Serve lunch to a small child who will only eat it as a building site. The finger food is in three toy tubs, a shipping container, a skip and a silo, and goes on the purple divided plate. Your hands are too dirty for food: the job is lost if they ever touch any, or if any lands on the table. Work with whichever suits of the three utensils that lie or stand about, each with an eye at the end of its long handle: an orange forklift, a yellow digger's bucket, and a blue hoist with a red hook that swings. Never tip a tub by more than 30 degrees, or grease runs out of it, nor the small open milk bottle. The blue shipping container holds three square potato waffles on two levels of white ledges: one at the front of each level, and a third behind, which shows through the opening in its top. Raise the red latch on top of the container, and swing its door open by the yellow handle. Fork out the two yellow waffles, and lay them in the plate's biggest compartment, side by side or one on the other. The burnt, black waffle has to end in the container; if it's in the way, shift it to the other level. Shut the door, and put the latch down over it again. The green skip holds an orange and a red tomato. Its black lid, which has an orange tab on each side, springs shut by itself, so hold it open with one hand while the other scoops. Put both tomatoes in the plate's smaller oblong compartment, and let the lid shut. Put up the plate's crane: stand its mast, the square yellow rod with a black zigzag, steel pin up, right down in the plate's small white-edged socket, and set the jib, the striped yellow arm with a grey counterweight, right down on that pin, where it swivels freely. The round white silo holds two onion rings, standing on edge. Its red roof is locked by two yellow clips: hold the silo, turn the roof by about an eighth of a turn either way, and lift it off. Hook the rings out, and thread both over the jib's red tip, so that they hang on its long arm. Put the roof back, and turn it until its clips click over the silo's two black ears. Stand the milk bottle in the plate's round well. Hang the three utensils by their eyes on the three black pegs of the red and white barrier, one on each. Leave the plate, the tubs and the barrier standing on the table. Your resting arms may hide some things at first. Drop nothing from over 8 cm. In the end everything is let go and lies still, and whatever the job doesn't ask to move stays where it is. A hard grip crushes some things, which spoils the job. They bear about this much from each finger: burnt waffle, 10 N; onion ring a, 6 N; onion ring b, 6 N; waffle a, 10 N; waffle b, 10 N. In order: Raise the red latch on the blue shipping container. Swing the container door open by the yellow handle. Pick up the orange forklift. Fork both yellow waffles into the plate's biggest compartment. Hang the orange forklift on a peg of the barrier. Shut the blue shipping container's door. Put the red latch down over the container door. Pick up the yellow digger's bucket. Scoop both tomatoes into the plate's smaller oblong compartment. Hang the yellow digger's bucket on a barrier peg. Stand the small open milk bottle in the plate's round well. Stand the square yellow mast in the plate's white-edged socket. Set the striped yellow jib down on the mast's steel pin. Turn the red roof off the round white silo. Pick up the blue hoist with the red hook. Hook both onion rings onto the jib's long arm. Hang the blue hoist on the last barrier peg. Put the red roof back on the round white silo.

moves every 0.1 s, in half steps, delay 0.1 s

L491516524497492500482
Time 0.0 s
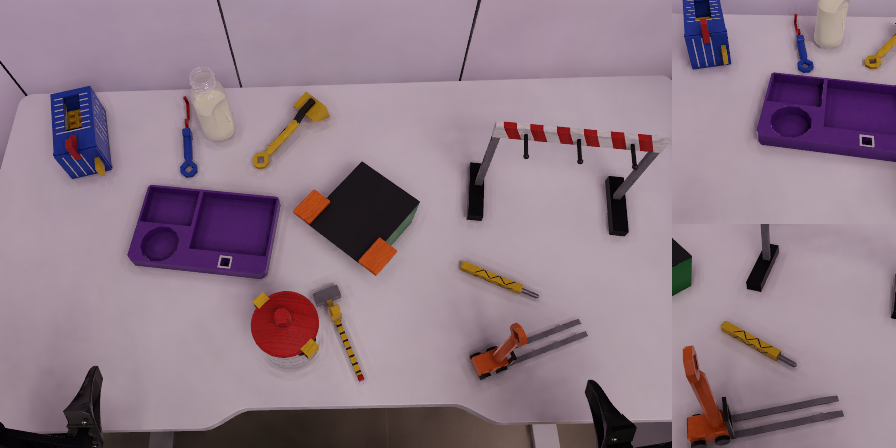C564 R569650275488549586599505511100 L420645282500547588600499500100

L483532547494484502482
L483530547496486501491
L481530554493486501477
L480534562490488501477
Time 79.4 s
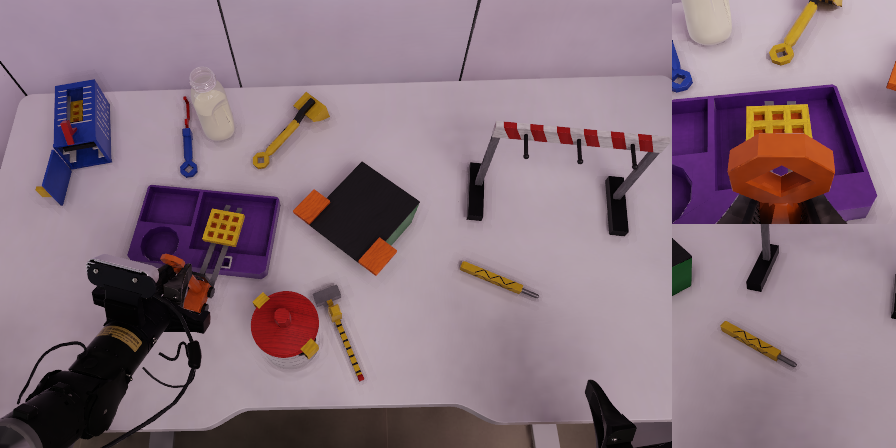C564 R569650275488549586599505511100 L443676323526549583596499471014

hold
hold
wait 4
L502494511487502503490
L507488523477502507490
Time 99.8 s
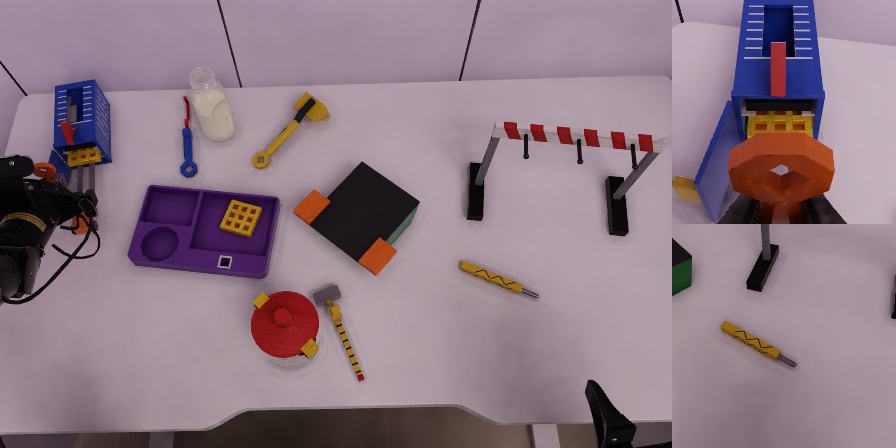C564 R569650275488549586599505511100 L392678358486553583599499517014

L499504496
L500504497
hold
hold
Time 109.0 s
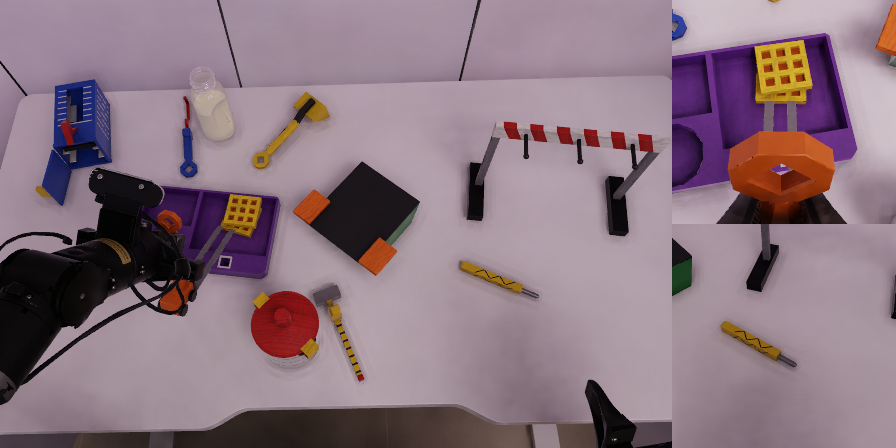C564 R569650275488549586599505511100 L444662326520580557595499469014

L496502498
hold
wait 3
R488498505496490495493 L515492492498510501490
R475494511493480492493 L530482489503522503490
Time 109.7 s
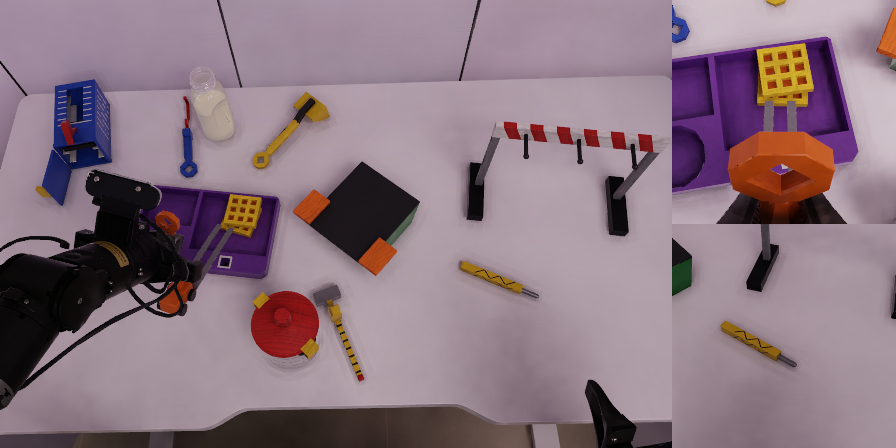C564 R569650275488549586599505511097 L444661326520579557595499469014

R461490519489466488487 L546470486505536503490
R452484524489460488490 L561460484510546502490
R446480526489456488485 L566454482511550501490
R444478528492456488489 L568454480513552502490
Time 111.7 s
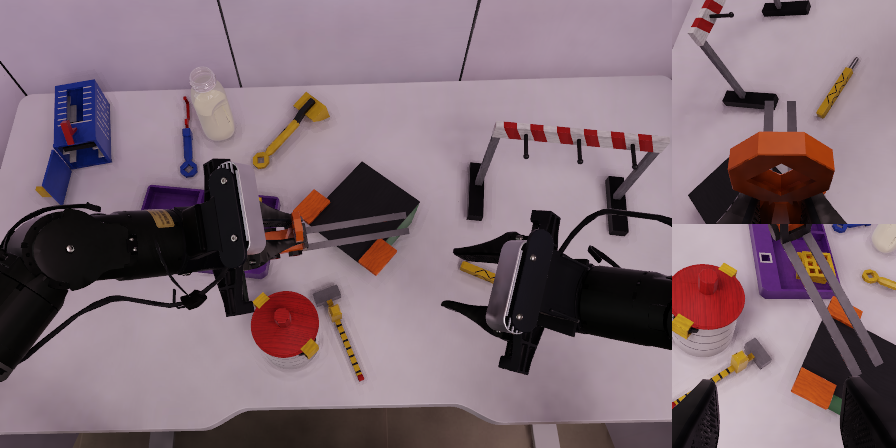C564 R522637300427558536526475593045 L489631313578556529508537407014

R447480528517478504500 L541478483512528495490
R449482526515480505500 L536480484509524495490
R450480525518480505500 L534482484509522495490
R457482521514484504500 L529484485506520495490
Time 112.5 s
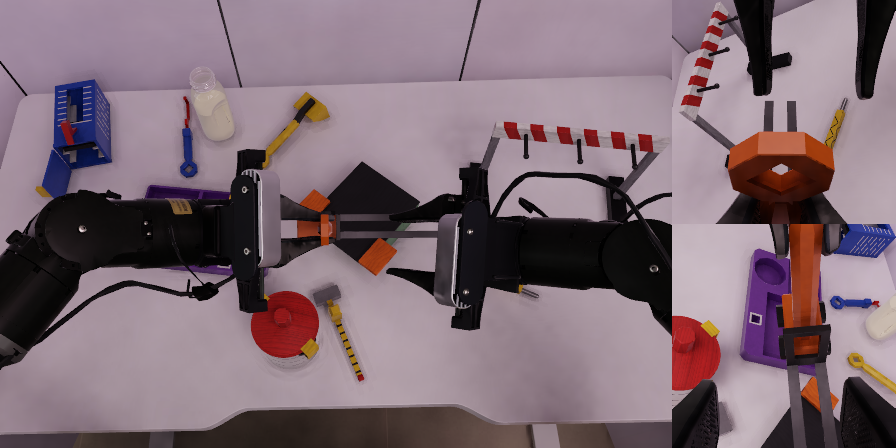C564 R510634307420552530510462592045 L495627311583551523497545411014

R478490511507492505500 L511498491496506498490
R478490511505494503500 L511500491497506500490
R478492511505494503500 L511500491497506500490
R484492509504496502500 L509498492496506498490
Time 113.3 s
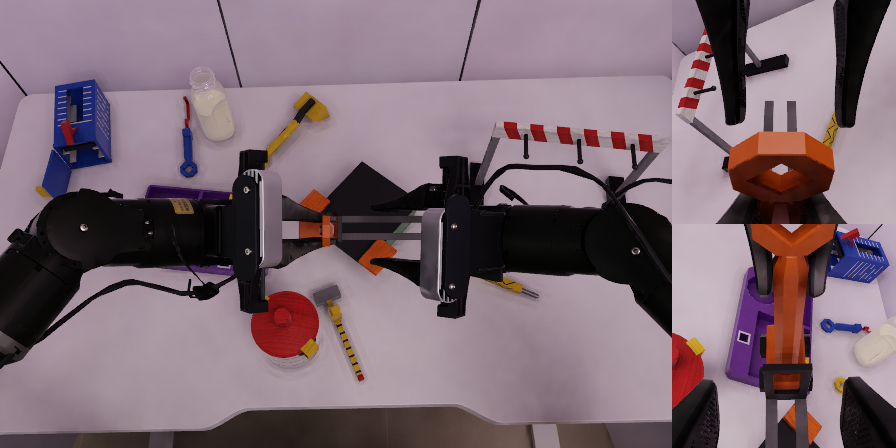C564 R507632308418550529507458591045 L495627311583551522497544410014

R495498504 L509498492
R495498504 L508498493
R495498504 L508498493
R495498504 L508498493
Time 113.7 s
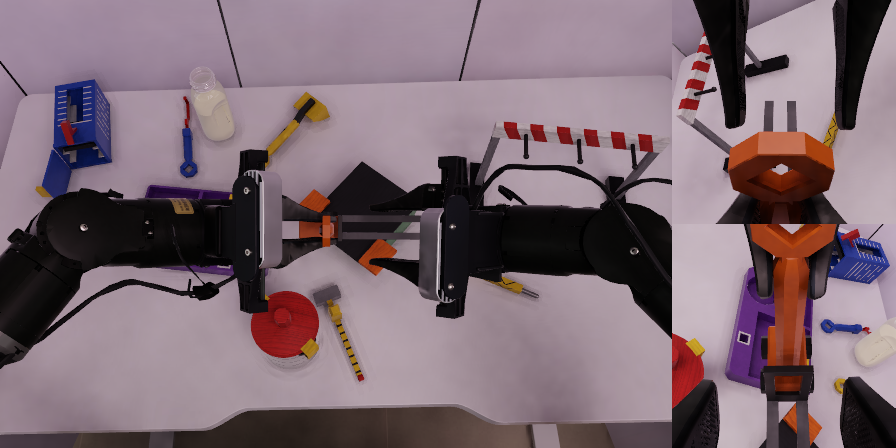C564 R507632308418550529507458591045 L495627311583551522496545411014

R495498504 L508498493496504498490
R495498504 L508498493496504498490
R497498503 L508500493
R497498503 L508500493
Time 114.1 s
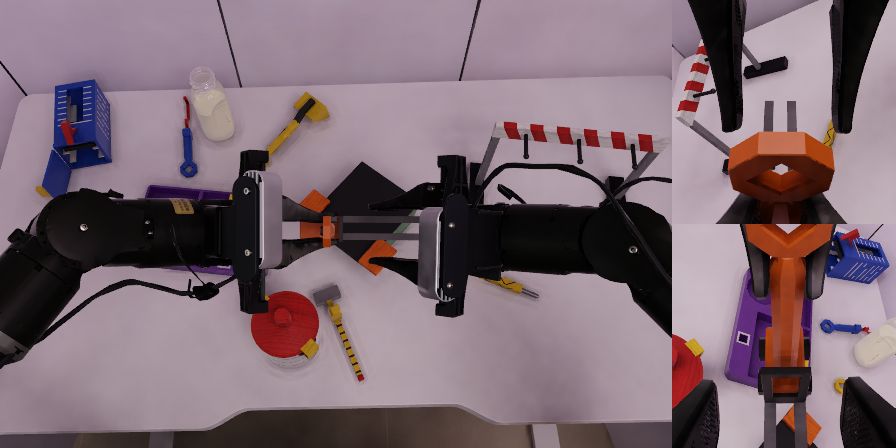C564 R507632309418550529507458591045 L495627310583551522496545411014

L507500496
L507500496
L506500495
L506500495
L506498495
L506498495
L506498495
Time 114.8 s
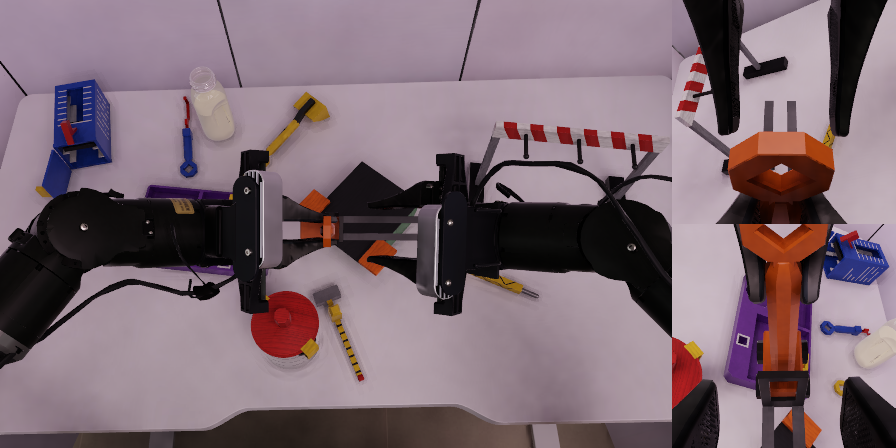C564 R506632309418550529507459591045 L495627310583551522496544411014

L506500495
L506500495
L506498495
L505498496
L505498496
L505500496
R483508505501498502500 L503500497
R467516511 L500500500500500500490
R470514511
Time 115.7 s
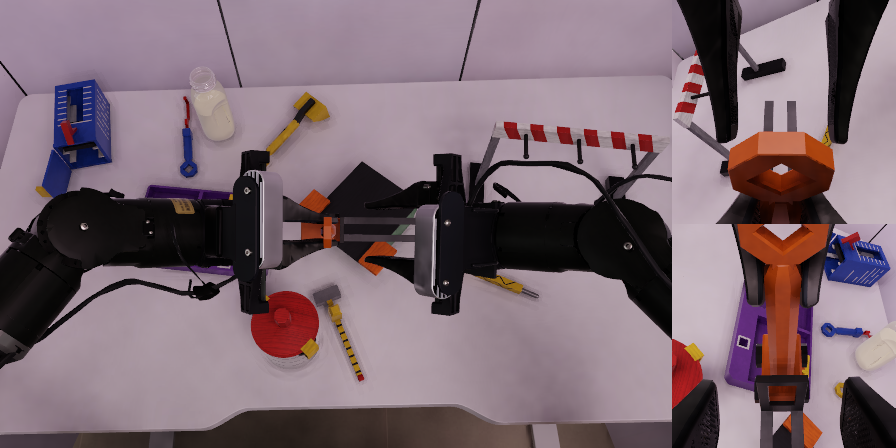C564 R504633309418550528506459591045 L495627310583551521496544410014

R472514514
R472512514501500502500
R472512514
R481508509
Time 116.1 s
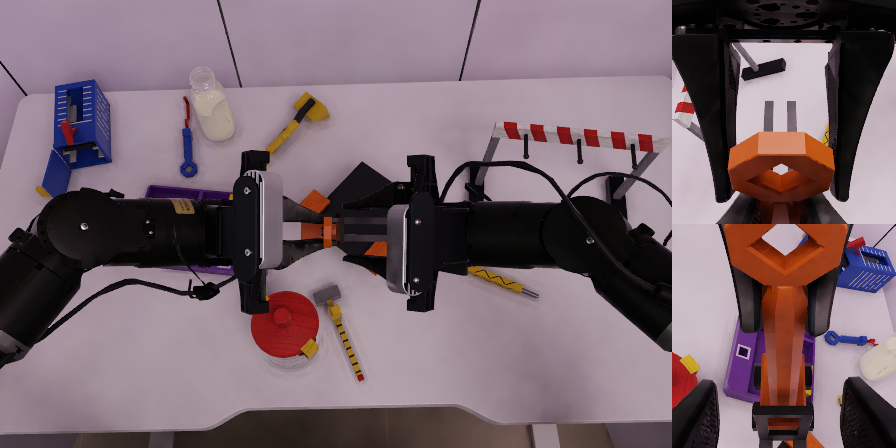C564 R499636311417549527505459591045 L495627310583551521496544410014

R484506509
R485504508503500500500
R485504508
R485506508
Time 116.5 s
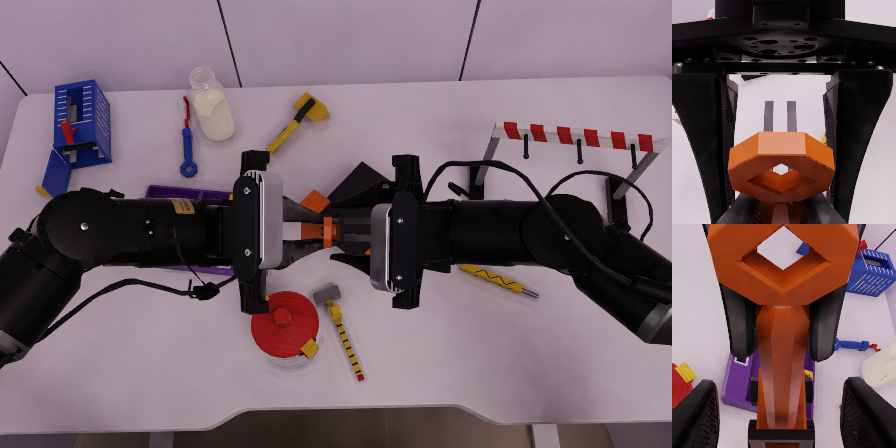C564 R496638312417549527505458591045 L495627310583551521496544410014

R485506508
R485506508
R491504505
R495500504
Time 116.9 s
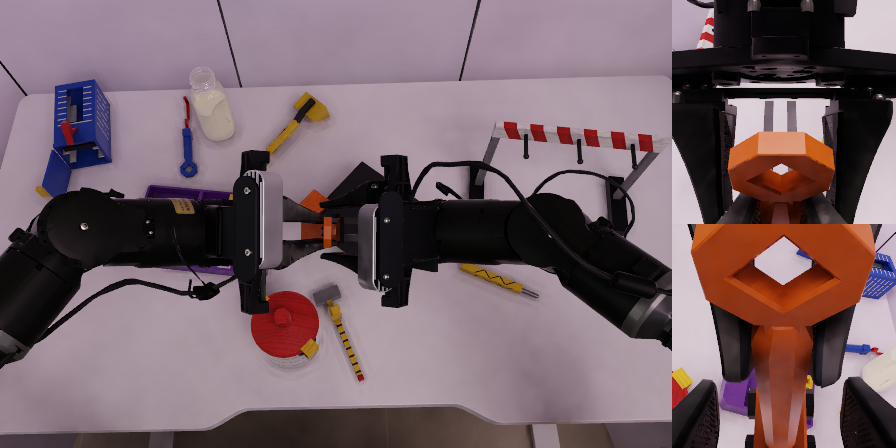C564 R494639313417549527505458591045 L495627310583551521496544410014

hold
R500498503501500502460
R501500502501500502460
R501500502501502502471
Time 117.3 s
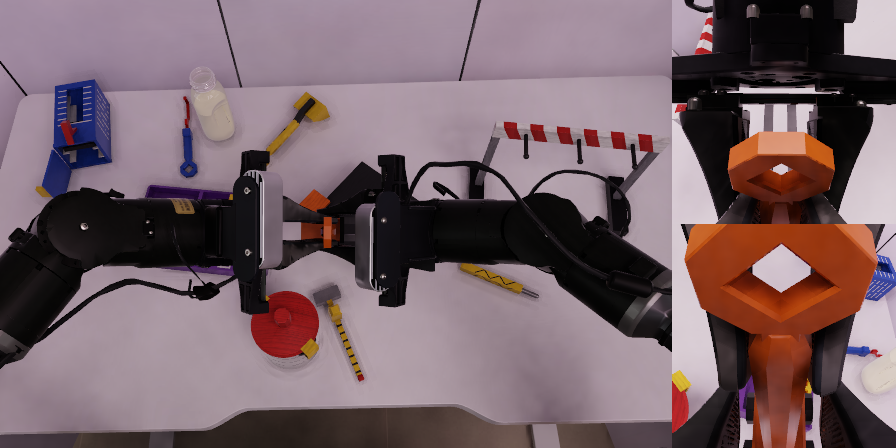C564 R494639313417549527505458591014 L495627310583551521496544410014

R500502500500502500487
R501502502500502500487
R503500503500502500487
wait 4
L502500499500500500523
L502500499500500500523
L478486493500500500517
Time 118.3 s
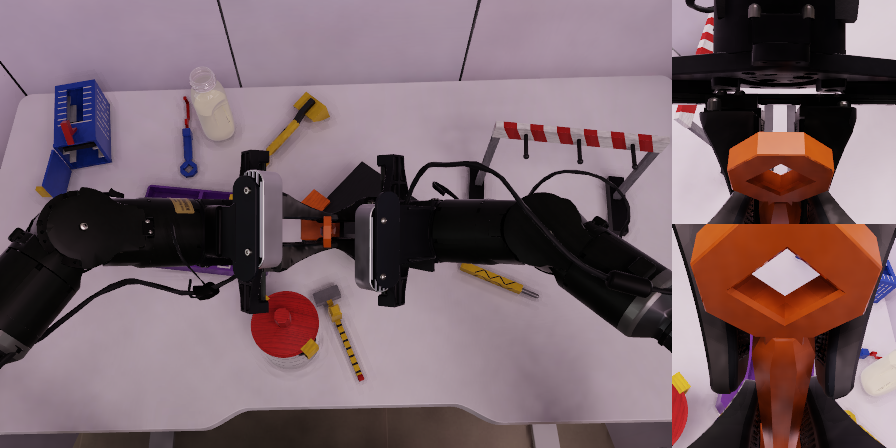C564 R494639313417548527505458590014 L495627310583551521496544411034

L453472486
L433468479497496503500
L425470472494492502500
R520514504494512500490 L427492471487480506500
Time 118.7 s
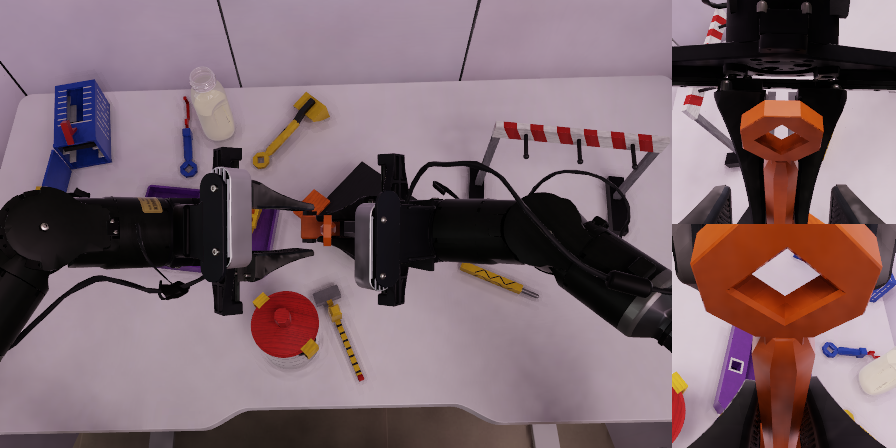C564 R494639313417548528505458590014 L487622308583551522498543410035

R537526512490524498490 L428514470479468510500
R557536519486536499490 L428532470475460511500
R569538524487542501490 L425542470472456511500
R576538529489546502490 L425542470475454508500
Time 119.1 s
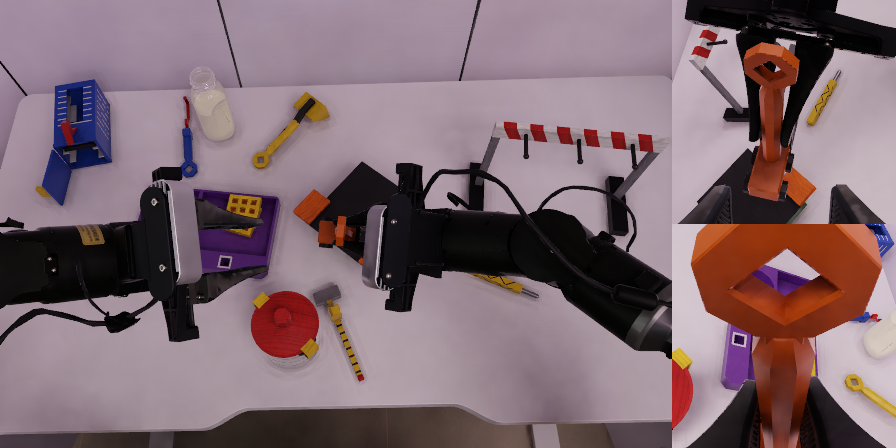C564 R502646315424552538523466591014 L474624303574557534517533407035

R577540531489548502490 L427540471477452507500
R554524522493534501490 L449532481483466505500
R557524522494534502490 L450530483486466502500
R564528524493538504490 L445534479486462502500
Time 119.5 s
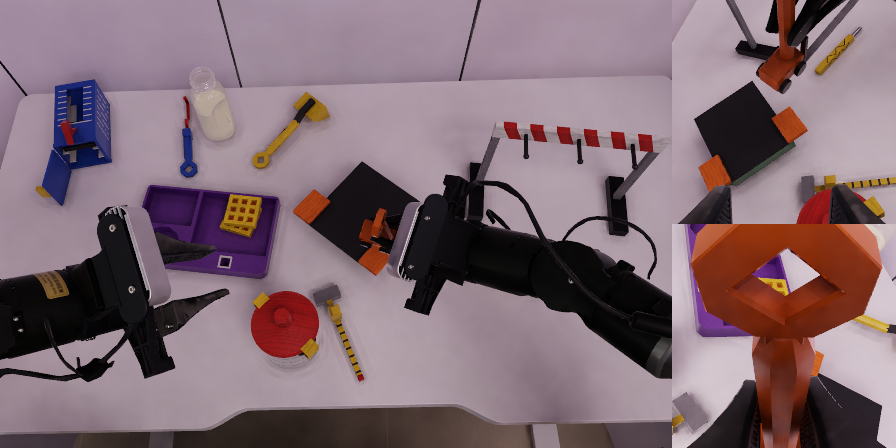C564 R510651317432555549540471587014 L467627300567561543533527410035

R553522520495530504490 L453528483489468502500
R557524522495532504490 L450528483489466502500
R564528524495536504490 L443530481490460501500
R553522520495532504490 L454528484490468501500
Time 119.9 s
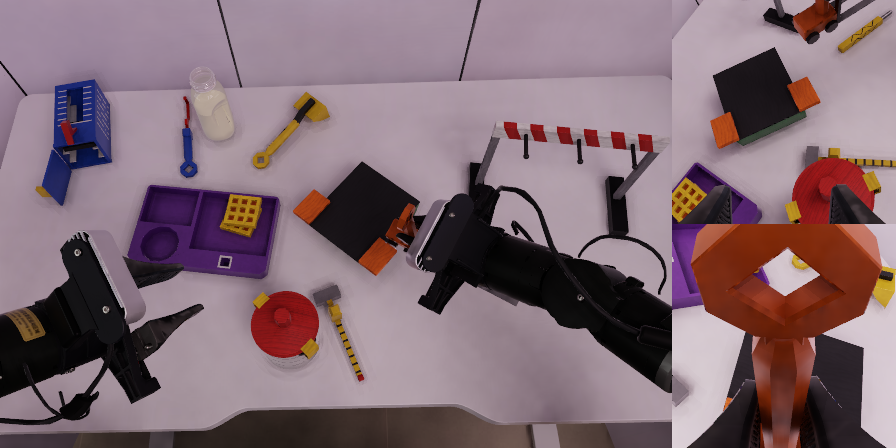C564 R518657320441556558556476579014 L459629296558562552550523417035

R557524522498534504490 L451530484492464499500
R565528523497536505490 L444530482493460498500
R555522521500530506490 L453526486495466497500
R558524521500532506490 L453524488498464494500
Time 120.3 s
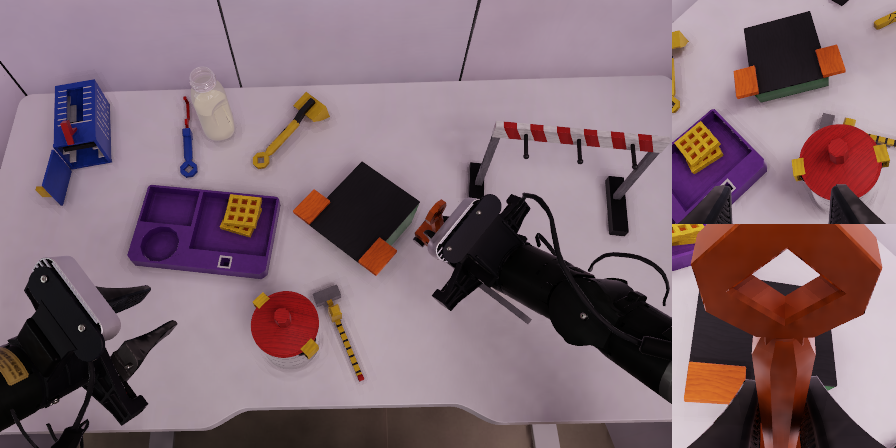C564 R527663323452558566571481568014 L451632293549563560565519427035

R565528526500536506490 L447526485498462494500
R557524522498532504490 L454524487497468497500
R559528522498536504490 L453526486499466496500
R566536524497538505490 L449528484499462493500
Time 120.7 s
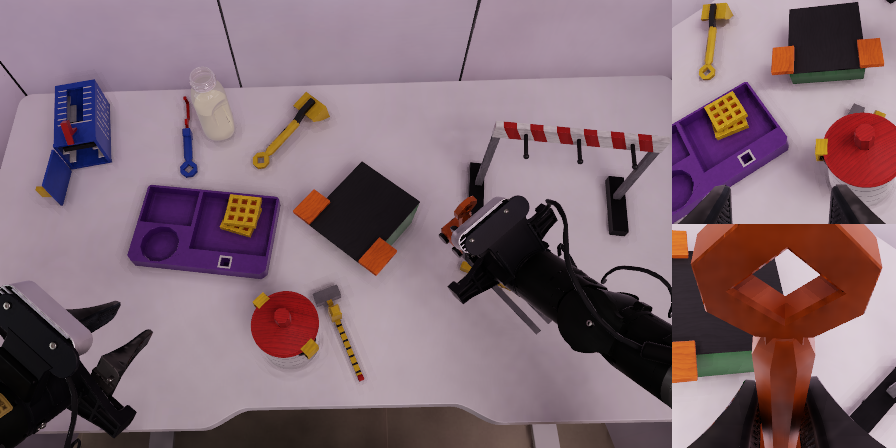C564 R535666326462556573582484555014 L445635291540562568578516440035

R558534521497532503490 L456526486499466493500
R562536523497534505490 L453522488502464493500
R566538524498536507490 L451522487503462492500
R558534521498530504490 L455520489503466492500
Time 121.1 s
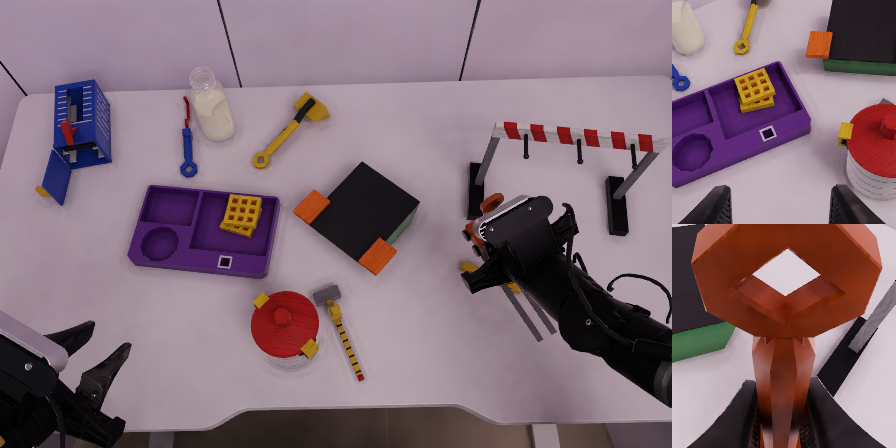C564 R544673329476558578592489537014 L438638288530559575589512455035

R561534521500532506490 L453520488505466493500
R568538523500534506490 L451522487506462492500
R561534521500530506490 L457520490506468492500
R564534521502532506490 L455520489508466491500
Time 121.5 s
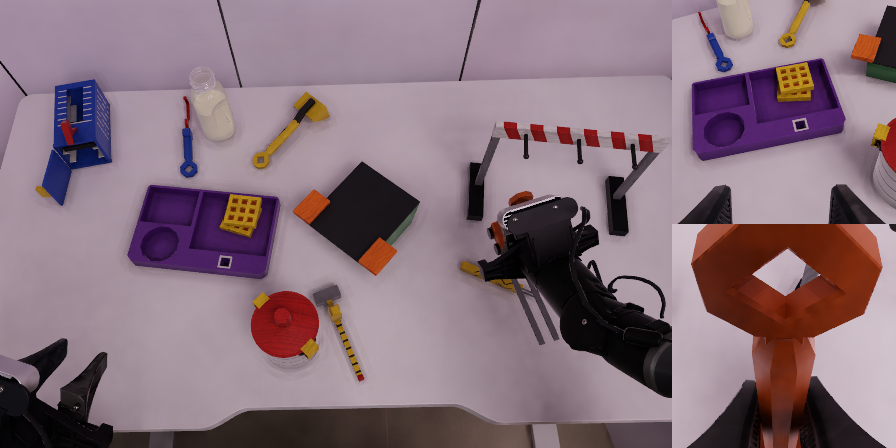C564 R554679333489558580598494519014 L431640285519555581596507473035

R567536521502534506490 L453520488509464489500
R560532520502530506490 L458518489509468492500
R562534520502530509490 L460518490509468492500
R561534521502528509490 L460516490509470492500
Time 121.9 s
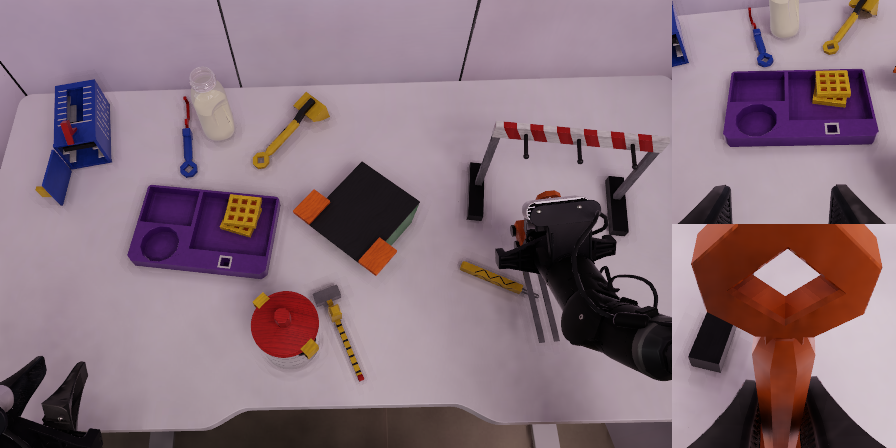C564 R563685336501558581600498500014 L425642283509550586599502489035

R549528516502522506490 L465514493508474493500
R541522517504518505490 L475510498506484498500
R536518519503514503490 L486506502503490500500
R533514519503514503490 L490504504
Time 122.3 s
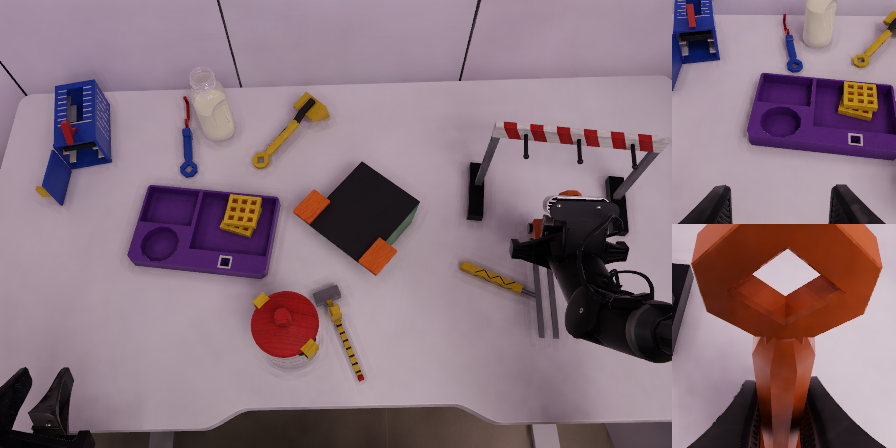C564 R571690339510559580599502486014 L422643281502548588600498498035

R523506517504510502490 L493504504
R514498522506504500490 L493504504
R510494526 L493504504
R507492529 L493504504
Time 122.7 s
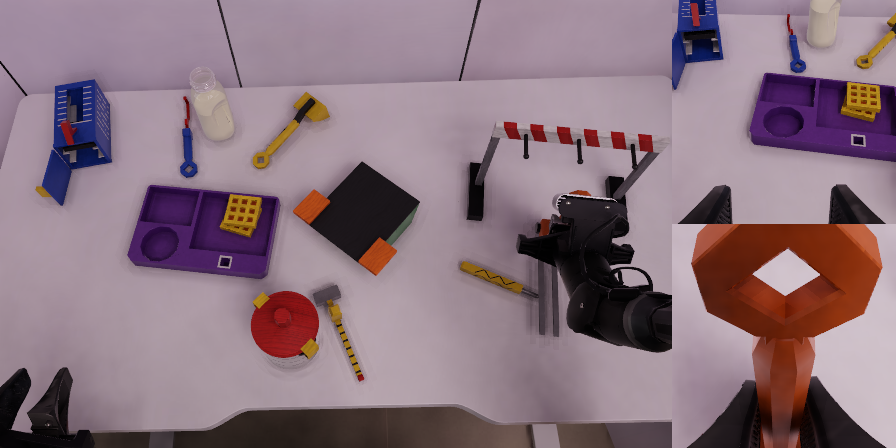C564 R573692341512559580598504483014 L422643281502548588600498499035

R504492529 L493504504
R504494526 L493504504
R504496523 L493504504
R503498519 L493504504
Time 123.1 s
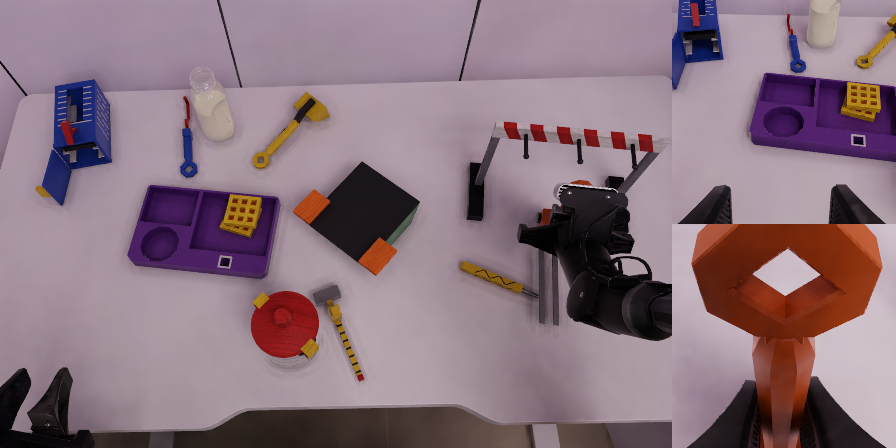C564 R574691345512557581598504483014 L422644281502548588600498499035

R502498511 L494502502
R501498507 L497500503
R500498506
R500498506
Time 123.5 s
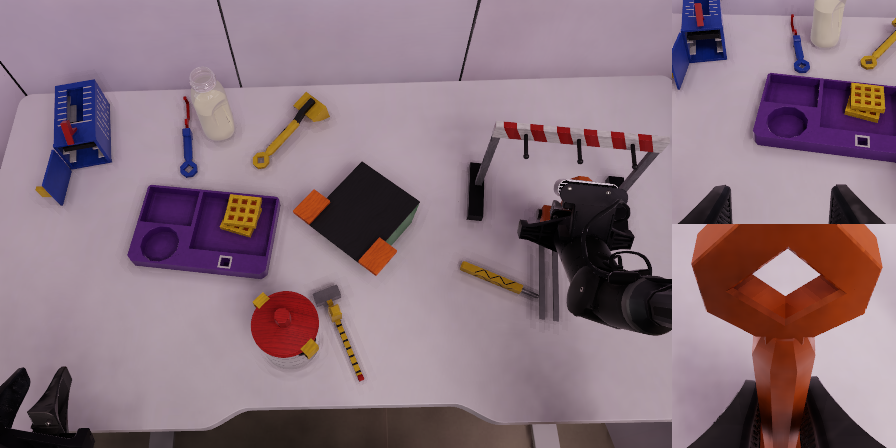C564 R574691345512557581598504483014 L421644282500547588600499500035

R500498506
R500498506
R500498506
R501498504
hold
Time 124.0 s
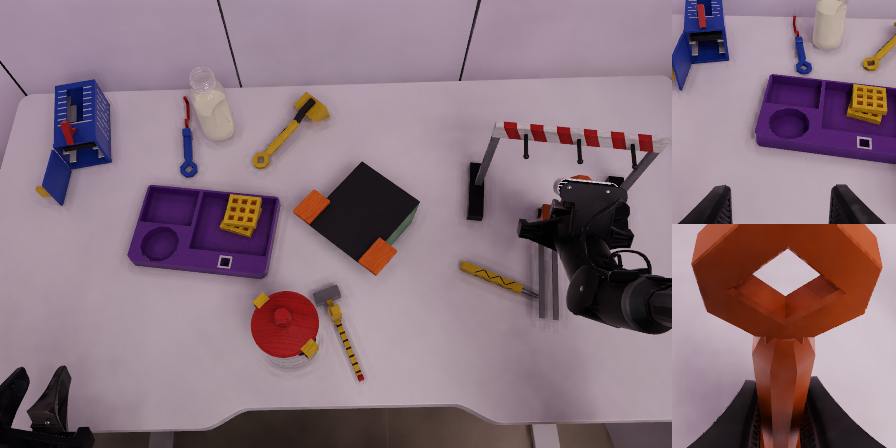C564 R574691346512557581598504483014 L421644282500547588600499501035

hold
hold
hold
R502498509
R505496517500498497490
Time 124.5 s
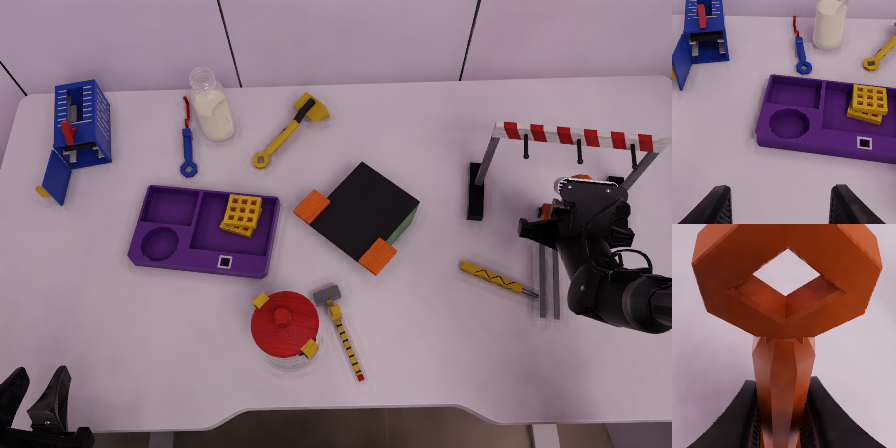C564 R574691346512557581599504483014 L421644282500547588600499501035

R506496522
R505496524
R504498523
R503500521
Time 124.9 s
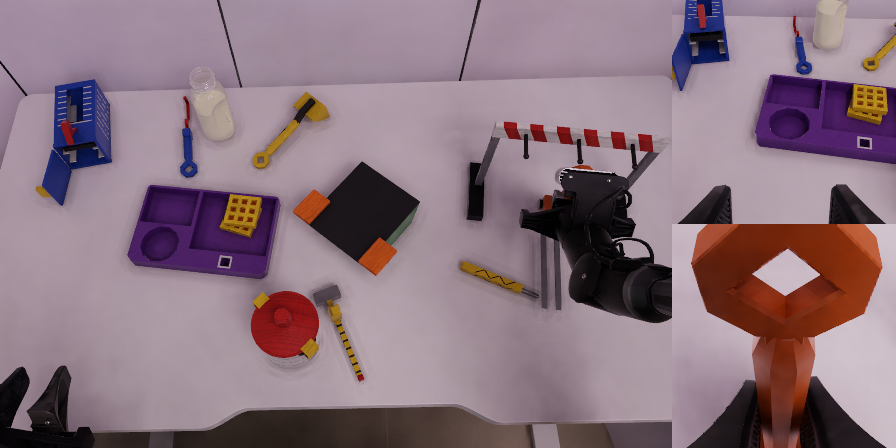C564 R575690350512557581599503484014 L421644282500547588600499501035

R503500519
R502500517
R502500517
R502500517
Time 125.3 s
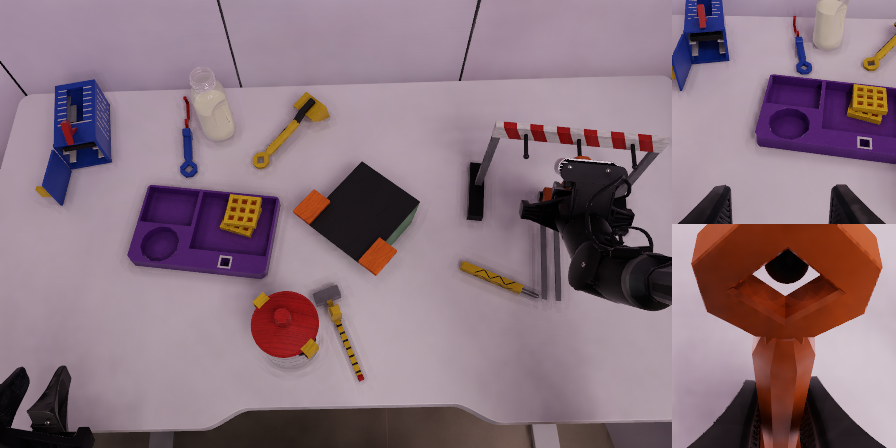C564 R575690354512557581599503484014 L421644282500547588600499501035

R503500519
R503500519
R503500516
R502504514
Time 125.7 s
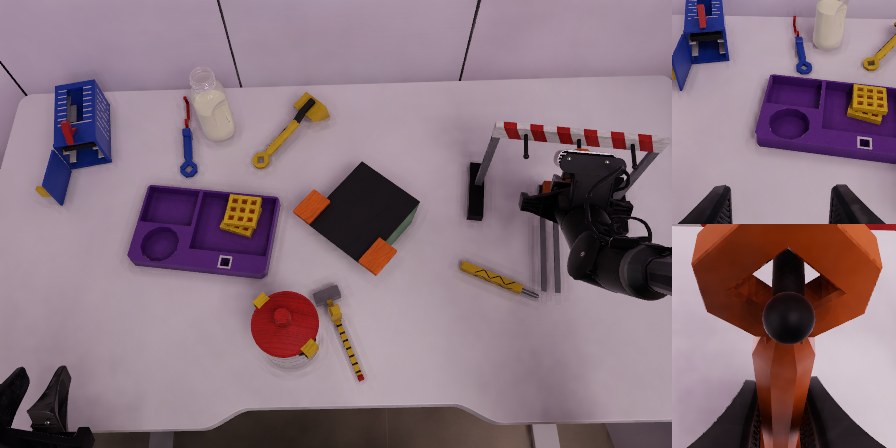C564 R576690357512557581599503484014 L421644282500547588600499501035

R502508514
R501506510
R501502504
hold
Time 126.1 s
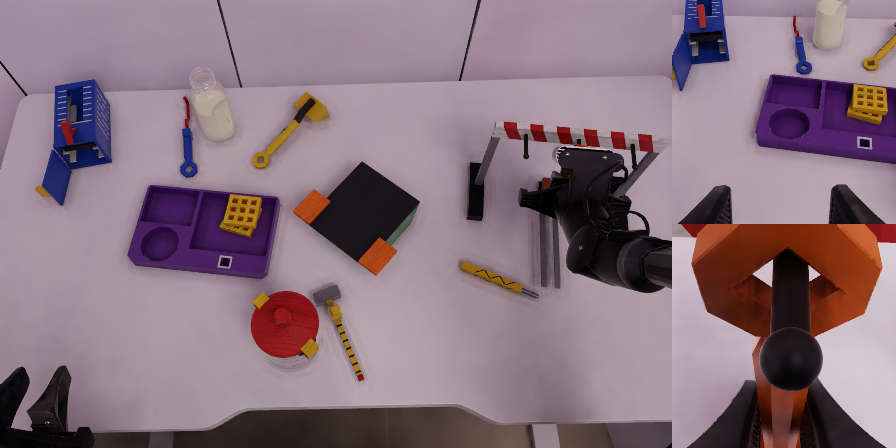C564 R576692358512557581599503484014 L421644282500547588600499501035

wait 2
R498498501503500500523
R498498501503500500523
R497486481503500500517
R494474457
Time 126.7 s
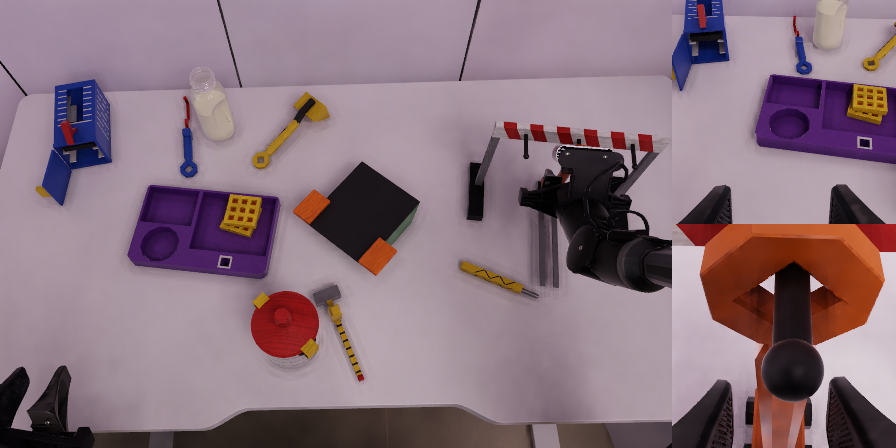C564 R576691358511556582599502485035 L421644282500547588600499501035

R491466438
R492462433
R493480450
R495496470
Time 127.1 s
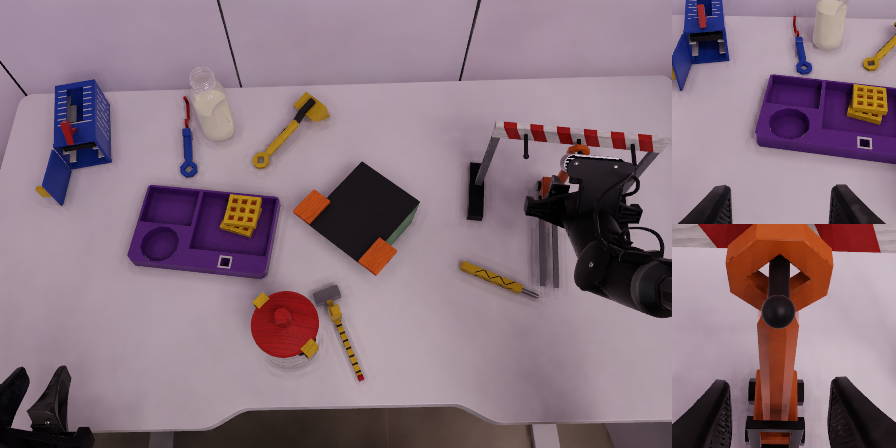C564 R575684351512554583599503484035 L421644282500547588600499501035

R497504481493500501500
R497506487
R497506487
R496504490
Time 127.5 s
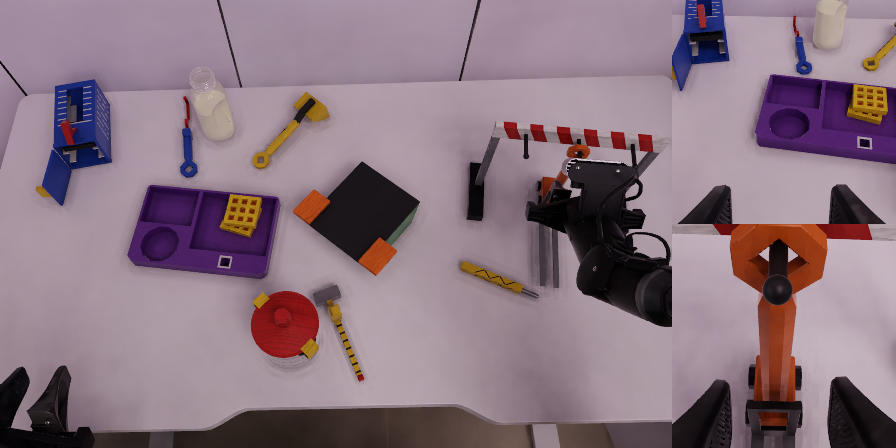C564 R575684349512556582599502484035 L421644282500547588600499501035

R498502491
R498502491
R498502491
R496500493
R498502491
R498502491
R498502491
R498502491
R496502493
R498502491
R499504493
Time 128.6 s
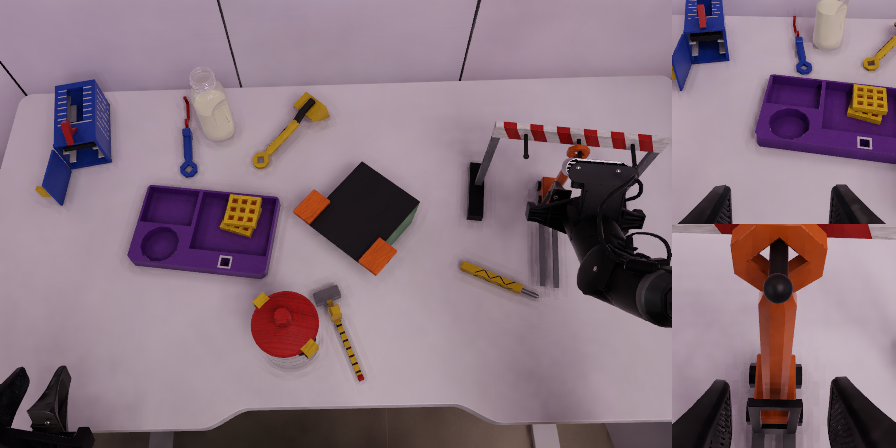C564 R575684349512556582599502484035 L421644282500547588600499501035

R498504494
R498504494
R498504494
R499504493
R499504496
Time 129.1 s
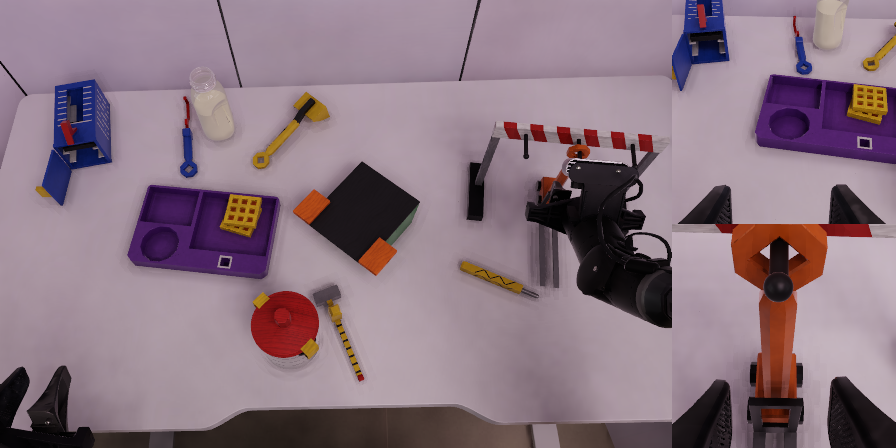C564 R575684349512556582599503484035 L421644282500548588600499501035

R499504496
R498504494
R500504494
R499504496 L492508512490494501500
R498504494 L484514524480488502500
R498504494 L475522538469482501493
R499504496 L470524548463478500493
R500504494 L464522556460478500490
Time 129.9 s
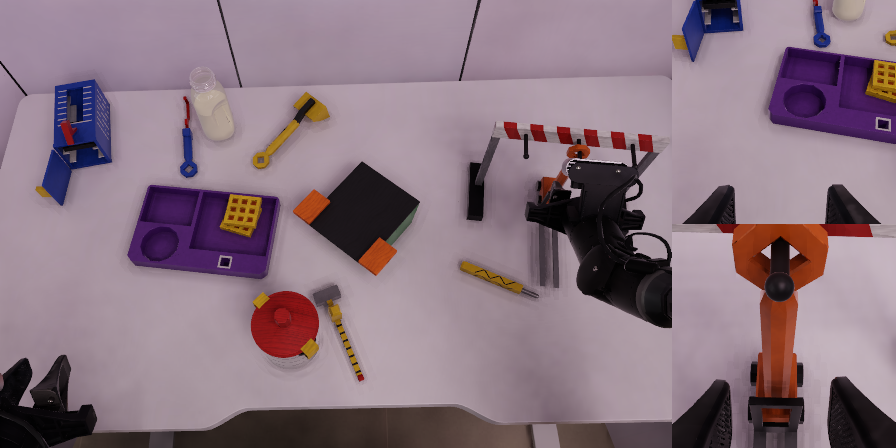C564 R575684349512556582599503484035 L418649287492561579600501509029

R500504494 L461522561460480497493
R499504496 L464524566462486493490
R498504494 L461524568467488492493
R498504494 L471518558475492493500
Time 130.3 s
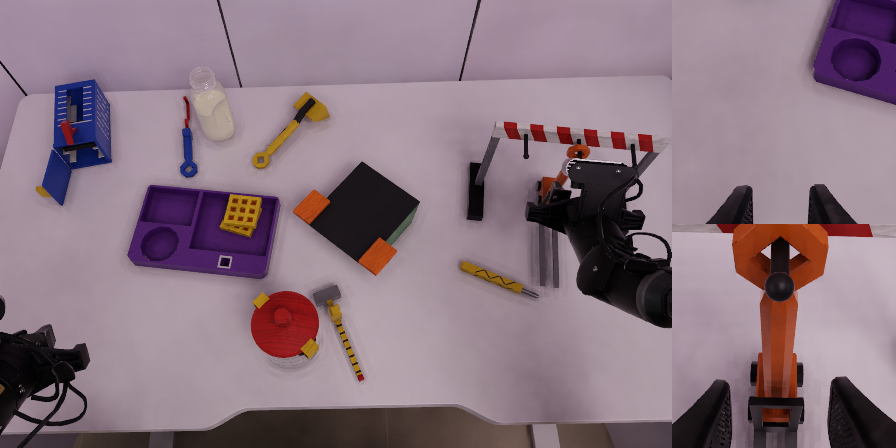C564 R575684349512556582599503484035 L410654297485579560598503520017

R500504494 L472518559479496492492
R500504494 L469522565479496492492
R499504496 L463526573479496492500
R498504494 L474516552486498493500
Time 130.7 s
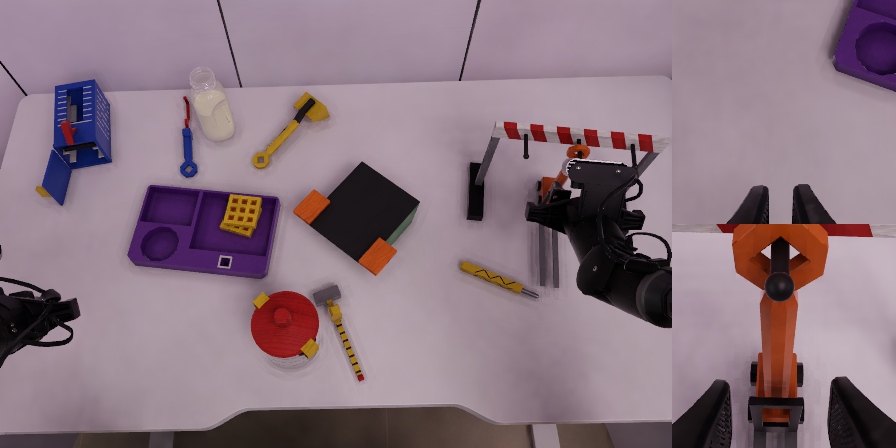C564 R575684349512556582599503484035 L404660308488588546597501523007

R498504494 L474514552492498494493
R500504494 L471520560491498492493
R500504494 L464522571491498492500
R499504496 L475516554493500495500
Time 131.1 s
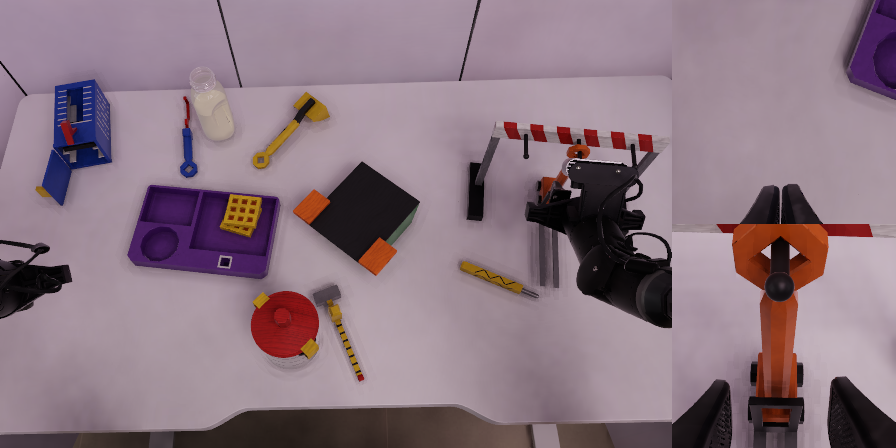C564 R575684349512556582599503484035 L400664316490591540597500524000

R499504496 L475520554496500495500
R498504494 L469520562499500496500
R500504494 L463524573498500494500
R500504494 L474516555
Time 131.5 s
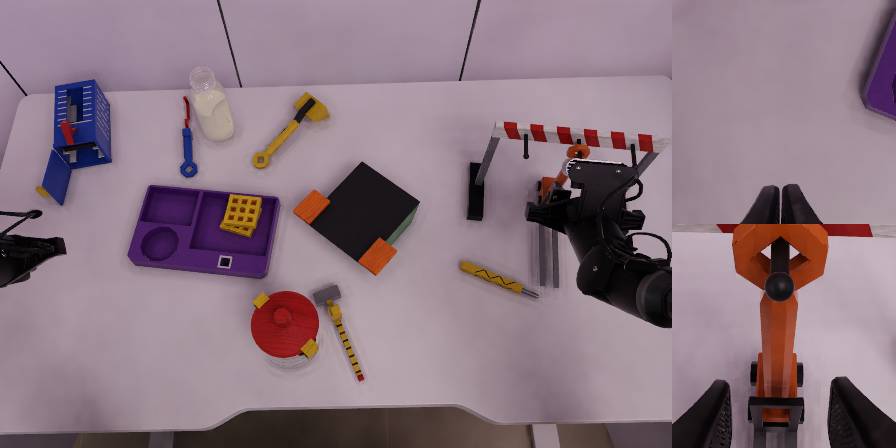C564 R575684349512556582599503484035 L395669325493593536597498524000

R500504494 L474516555
R498504494 L469520562502502499500
R498504494 L463524573
R499504496 L474516552
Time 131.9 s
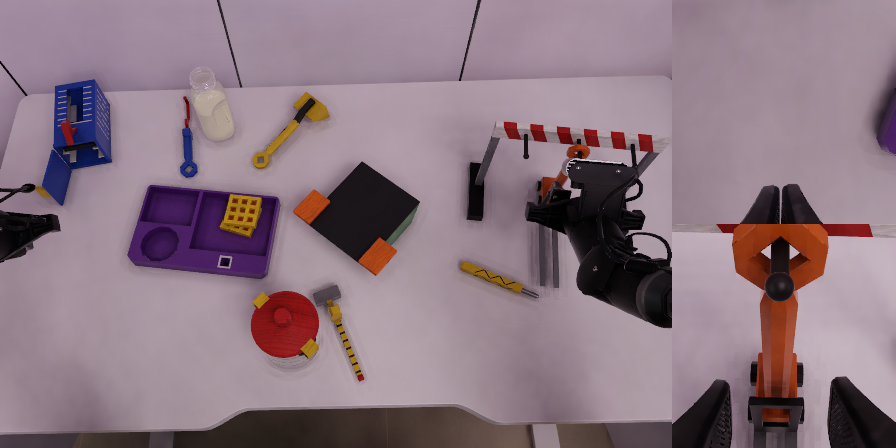C564 R575684349512556582599503484035 L390674334494593535597498523000

R500504494 L474516555503502497500
R500504494 L469518562506502498500
R499504496 L461524574506502498500
R498504494 L472516553
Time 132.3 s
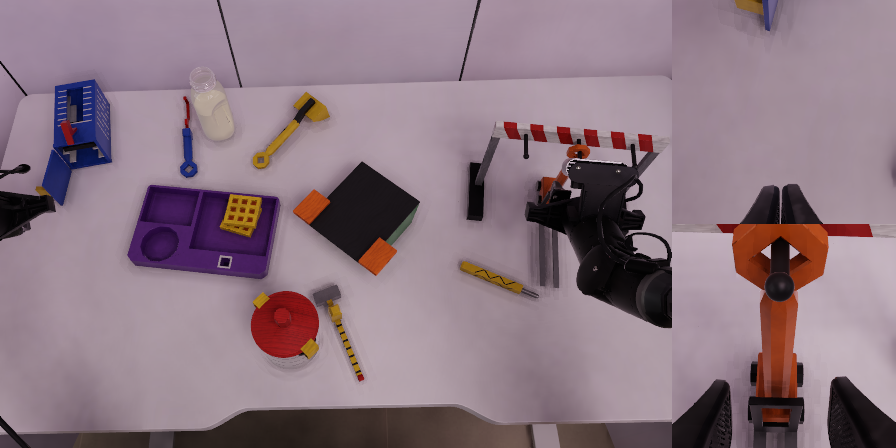C564 R575684349512556582599503484035 L384678343495593537598497522000

R498504494 L474516555506502500500
R499504496 L469518562507502502500
R500504494 L463524573510504502500
R499504496 L472516553508502501500
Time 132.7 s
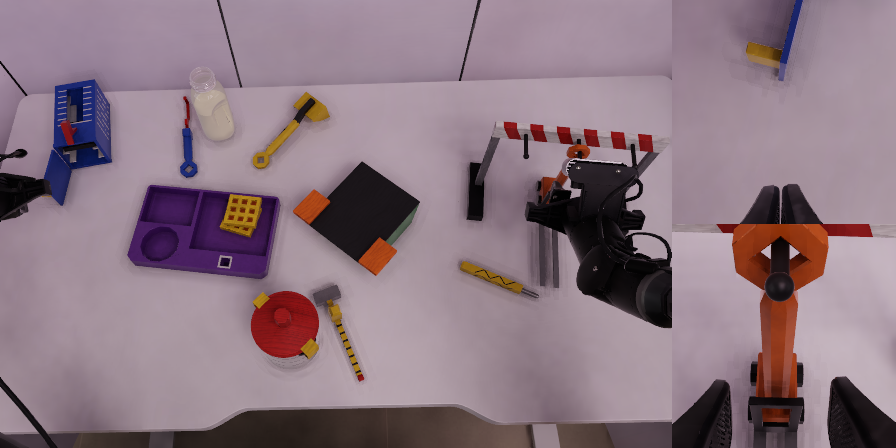C564 R575684349512556582599503484035 L379683352494592539598497520000

R499504496 L474514552508502501500
R499504496 L475512554508502501500
R500504494 L474512555508502503500
R500504494 L479510543507502502500
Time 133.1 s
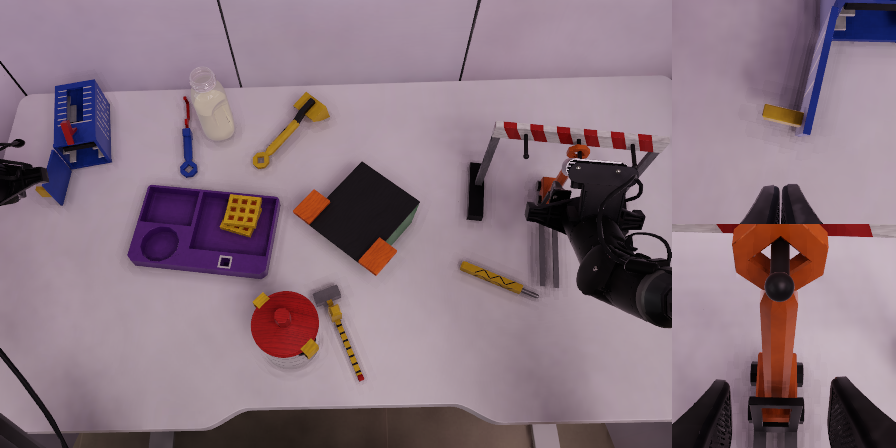C564 R575684349512556582599503484035 L375686360494591542598498518000

R499504496 L482508537507500502500
R498504494 L484504533506500500500
R498504494 L487502530506500500500
R500504494 L488500526
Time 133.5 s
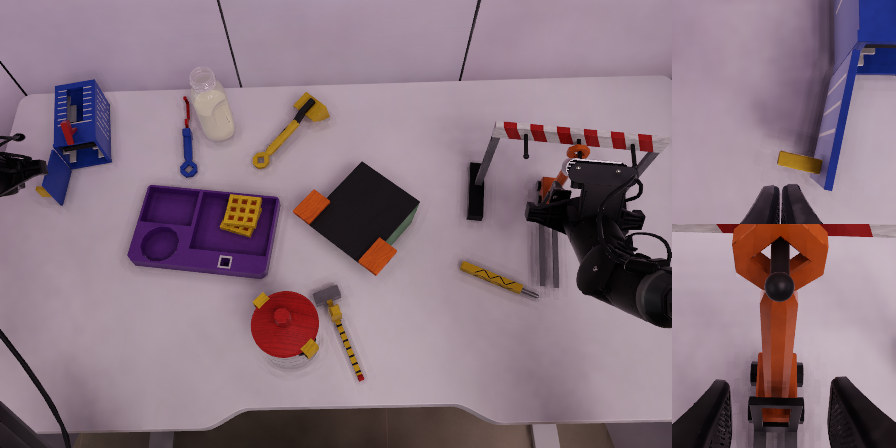C564 R575684349512556582599503484035 L372689365493590544598499518000

R500504494 L491500524506500500500
R499504496 L490500522
R498504494 L492500521
R498504494 L492500521506500500500
